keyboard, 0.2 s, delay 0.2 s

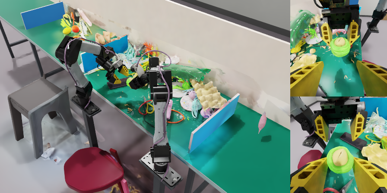R -68 896 1174, -73 54 42, 50 2 86, 52. L -128 896 1210, 78 45 -44, -49 0 -87, 75. Camera 1031, 0 65 76, 100 0 0

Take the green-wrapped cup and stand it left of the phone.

R> x6 L> d10 f2 s7 x1
